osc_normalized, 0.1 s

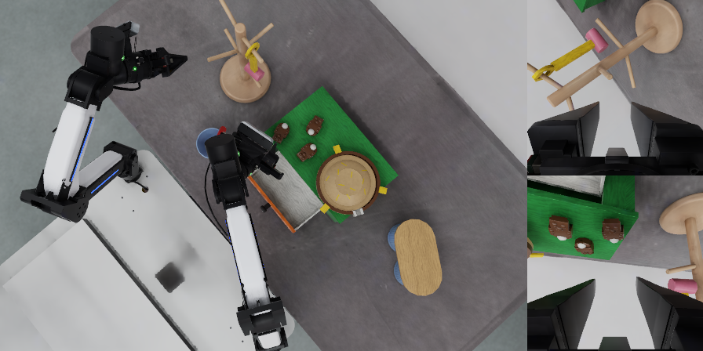R 314 81 211, 72 13 -68, -22 97 -4, 46. L 278 342 290, 79 -17 -59, -40 58 -71, 34. Camera 176 -70 1286, 7 9 -99, 75 -66 0

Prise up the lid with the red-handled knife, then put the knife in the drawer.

[-0.064, 0.048, 0.001, 0.006, -0.053, -0.019, -0.05, 0.000, 0.000, 0.000, 0.000, 0.000, 0.000, 0.21]
